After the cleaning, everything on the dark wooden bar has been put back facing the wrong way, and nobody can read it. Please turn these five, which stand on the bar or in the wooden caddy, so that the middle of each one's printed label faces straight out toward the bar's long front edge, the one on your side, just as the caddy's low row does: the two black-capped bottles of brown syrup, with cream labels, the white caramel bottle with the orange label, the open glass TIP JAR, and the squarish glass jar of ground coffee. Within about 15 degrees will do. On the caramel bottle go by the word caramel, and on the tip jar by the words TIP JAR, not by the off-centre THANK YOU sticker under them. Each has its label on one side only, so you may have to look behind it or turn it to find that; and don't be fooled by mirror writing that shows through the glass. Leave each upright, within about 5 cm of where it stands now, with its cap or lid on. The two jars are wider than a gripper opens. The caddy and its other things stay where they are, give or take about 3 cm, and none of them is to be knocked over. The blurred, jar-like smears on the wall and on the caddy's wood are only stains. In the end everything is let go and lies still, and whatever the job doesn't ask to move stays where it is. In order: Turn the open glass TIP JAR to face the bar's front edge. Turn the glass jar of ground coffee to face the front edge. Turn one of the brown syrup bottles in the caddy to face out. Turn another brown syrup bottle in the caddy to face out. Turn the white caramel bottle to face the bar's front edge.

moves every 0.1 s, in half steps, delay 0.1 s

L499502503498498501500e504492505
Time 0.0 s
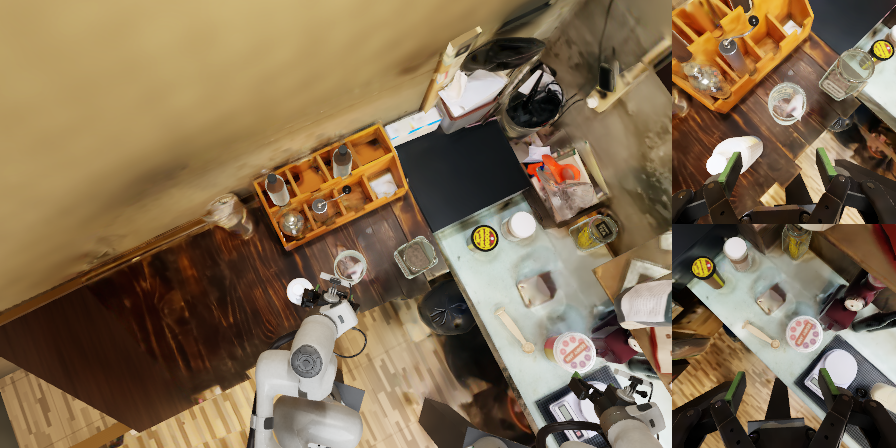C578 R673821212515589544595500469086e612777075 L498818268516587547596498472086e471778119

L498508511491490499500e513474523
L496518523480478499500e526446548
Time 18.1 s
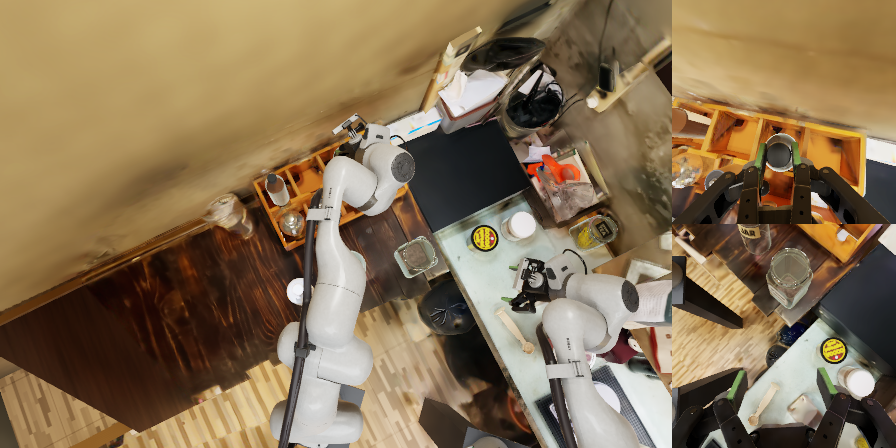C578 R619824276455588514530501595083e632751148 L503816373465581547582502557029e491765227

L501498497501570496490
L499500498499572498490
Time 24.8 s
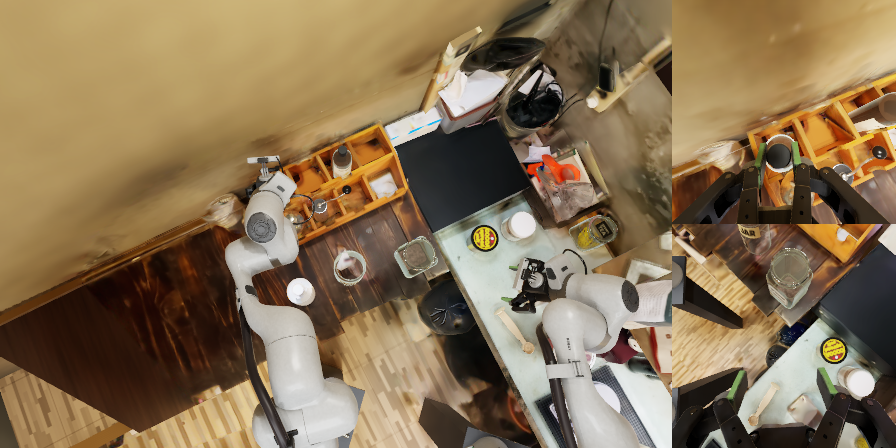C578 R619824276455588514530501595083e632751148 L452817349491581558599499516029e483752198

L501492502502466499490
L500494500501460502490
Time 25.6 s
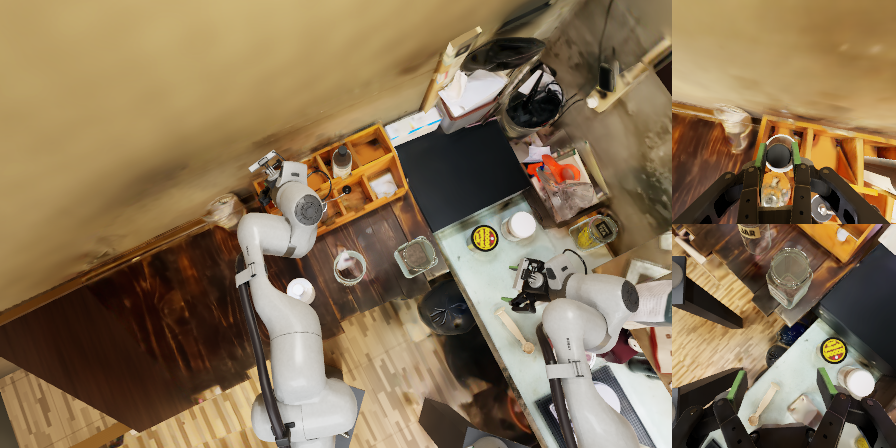C578 R619824276455588514530501595083e632751148 L451817347457581539565499576029e481754204

L503492503499422503490
L497492503501424502490
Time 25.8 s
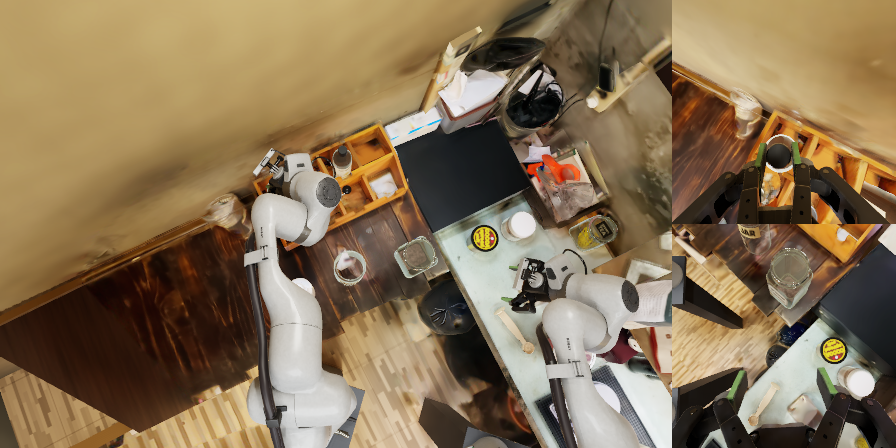C578 R619824276455588514530501595083e632751148 L452817347447581524541500591029e478757211

L497492503501426502490
L501492502499430503490
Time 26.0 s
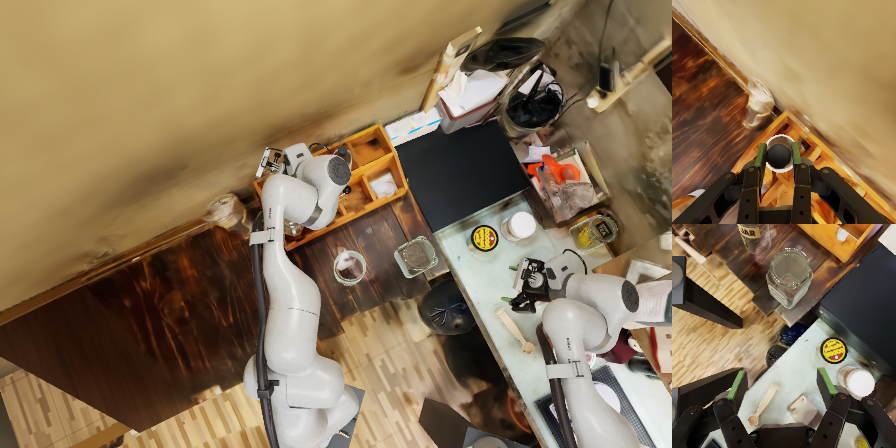C578 R619824276455588514530501595083e632751148 L451817346442581509514499599029e476762221

L500492500498434501490
L499496503500454500490
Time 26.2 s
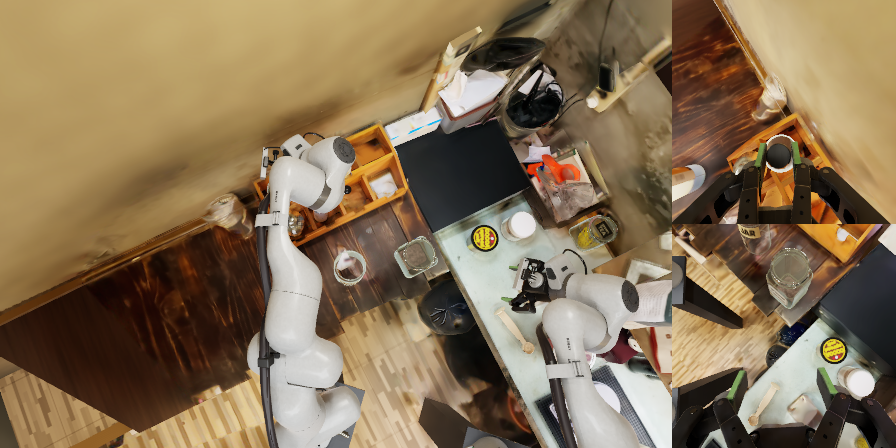C578 R619824276455588514530501595083e632751148 L452817346442581493489500599029e476769231

L499498504500472500490
L500500500500486500490
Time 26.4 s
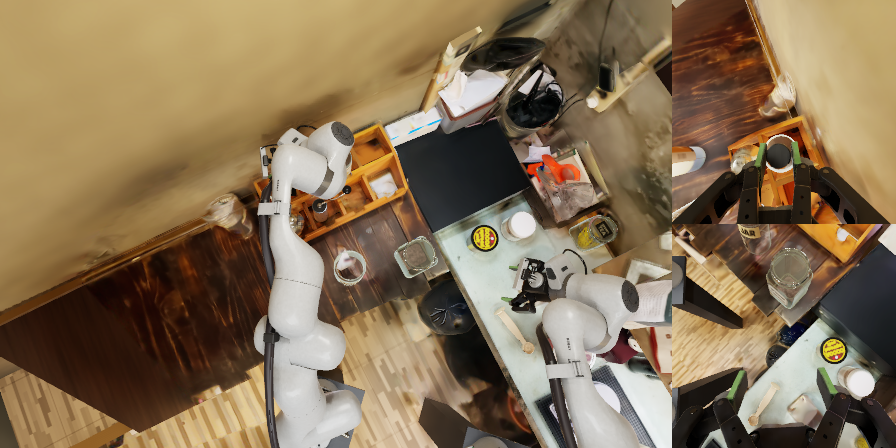C578 R619824276455588514530501595083e632751148 L452817346443581487478500598029e478774237

L498502501
hold
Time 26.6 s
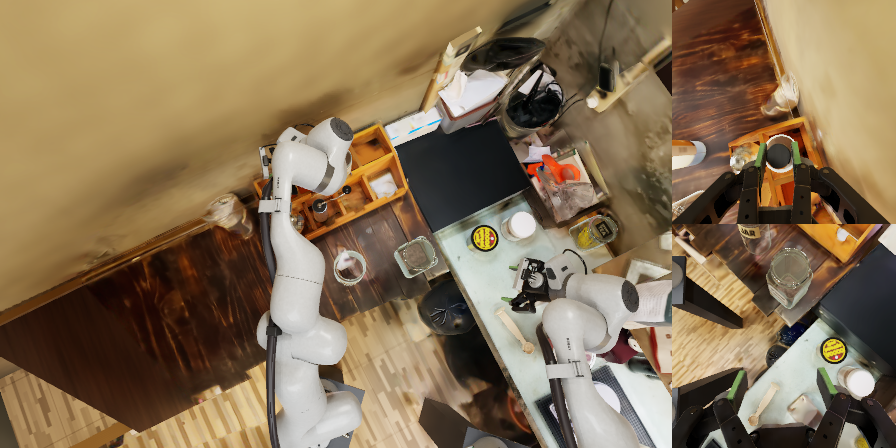C578 R619824276455588514530501595083e632751148 L452817346443581486476501597029e478776239

hold
hold
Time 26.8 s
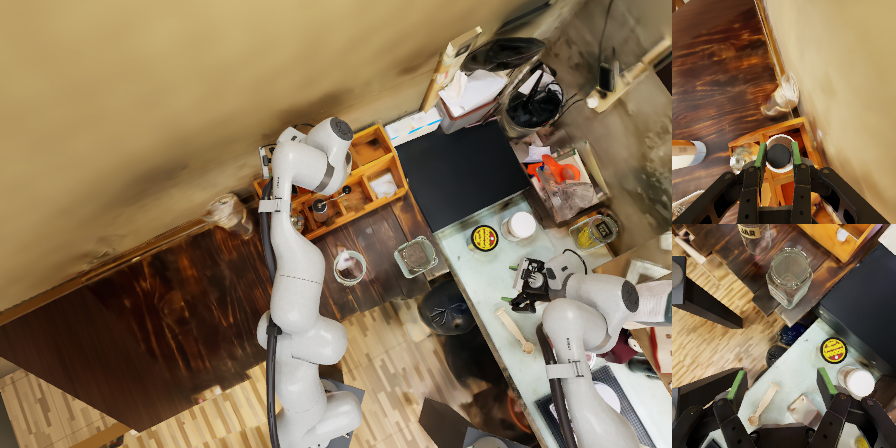C578 R619824276455588514530501595083e632751148 L452817346443581486476501597029e478776239

hold
L498502501500500500522
L500502500500500500522
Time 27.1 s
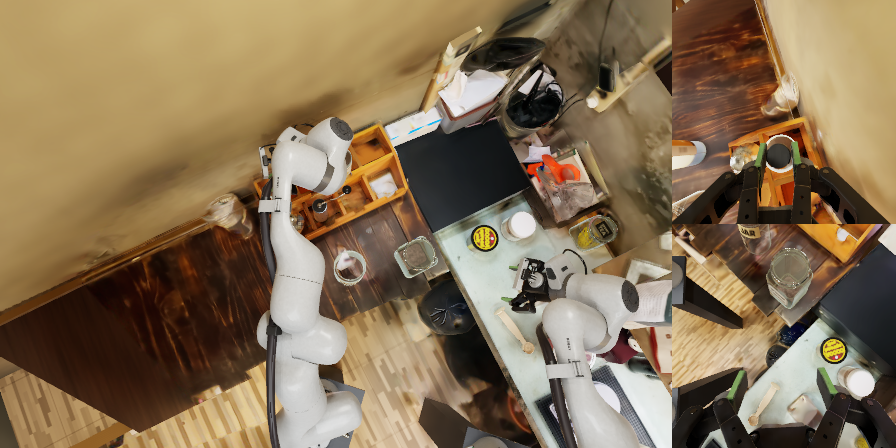C578 R619824276455588514530501595083e632751148 L451817346443581486476501597029e478776239

L501502502500500500522
L501500502502500499515
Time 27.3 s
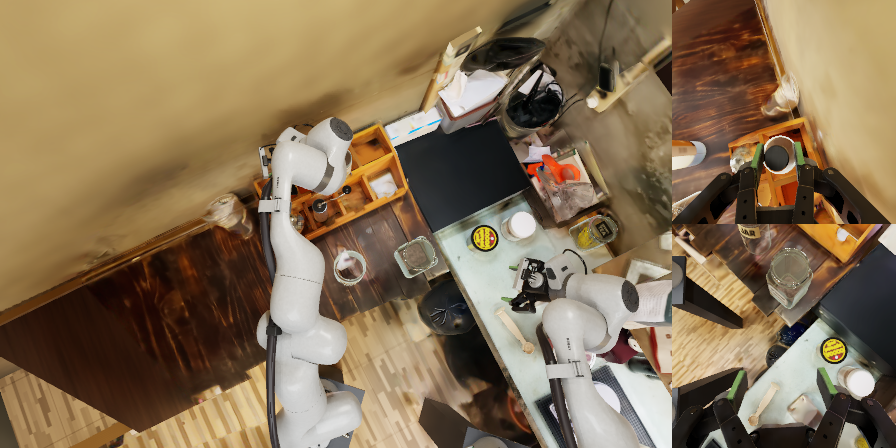C578 R619824276455588514530501595083e632751148 L451818346443581486476501597045e478776239

L502488499502500499506
L503478497
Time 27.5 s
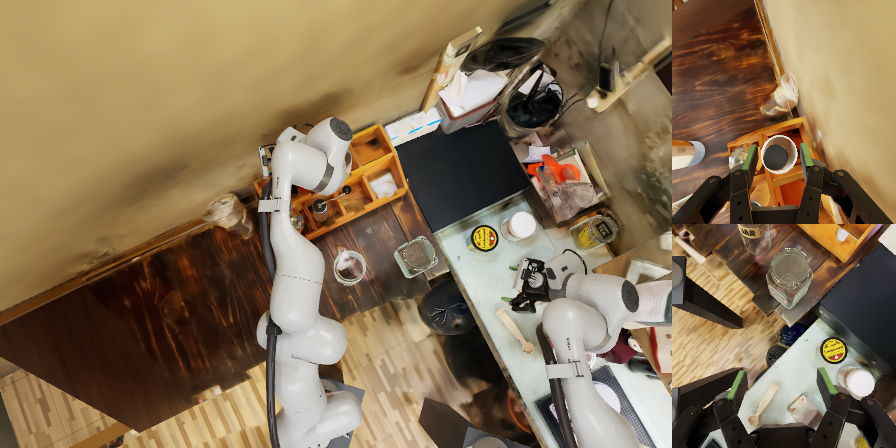C578 R619824276455588514530501595083e632751148 L451817346443581486476500597051e478776239

L505464485499504498500
L509456478499508498500
